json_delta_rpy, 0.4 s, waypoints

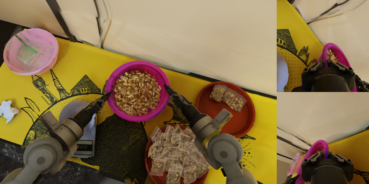R 548 -88 117, 77 54 -33, 9 -61 -79, 9. L 503 133 108, 79 -43 -43, 10 -61 78, 10. Camera 296 7 757, 33 2 -95, 8 -100 1

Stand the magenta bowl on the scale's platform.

{"right": {"position": {"x": -23.1, "y": 70.4, "z": 53.4}, "rotation": {"roll": 0.1, "pitch": -0.6, "yaw": 4.3}, "grip": 0.00}, "left": {"position": {"x": -37.5, "y": 65.7, "z": 55.3}, "rotation": {"roll": -0.1, "pitch": -1.1, "yaw": 4.8}, "grip": 0.00}}
